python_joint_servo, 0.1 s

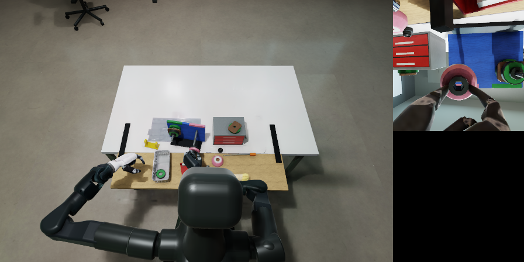R joints -55 -14 71 -8 -114 1 45, 480 68 131, 94 -18 -28, 19 98 3, 28, tips 8 90 174, 9 138 188, -5 90 119, -23 94 124, -42 95 121. L joints -27 87 -31 -17 -21 7 -20, 368 327 174, -15 -48 -87, 97 -24 -4, 38, tips -14 107 165, -14 168 173, 1 110 113, 22 112 112, 38 116 113. Camera -89 12 1257, 53 4 -85, 4 -100 -1
right.servo_j([-0.966, -0.246, 1.236, -0.132, -1.994, 0.021, 0.793])
right.gripper.move(0.028)
right.move_thumb(0.008, 0.090, 0.174)
right.move_index(0.009, 0.138, 0.188)
right.move_middle(-0.005, 0.090, 0.119)
right.move_ring(-0.023, 0.094, 0.124)
right.move_little(-0.042, 0.095, 0.121)
left.servo_j([-0.479, 1.514, -0.544, -0.296, -0.359, 0.122, -0.348])
left.gripper.move(0.038)
left.move_thumb(-0.014, 0.107, 0.165)
left.move_index(-0.014, 0.168, 0.173)
left.move_middle(0.001, 0.110, 0.113)
left.move_ring(0.022, 0.112, 0.112)
left.move_little(0.038, 0.116, 0.113)

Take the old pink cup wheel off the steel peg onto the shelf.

right.servo_j([-0.932, -0.261, 1.164, -0.293, -1.893, 0.008, 0.942])
right.gripper.move(0.000)
left.gripper.move(0.042)
left.move_thumb(-0.014, 0.108, 0.165)
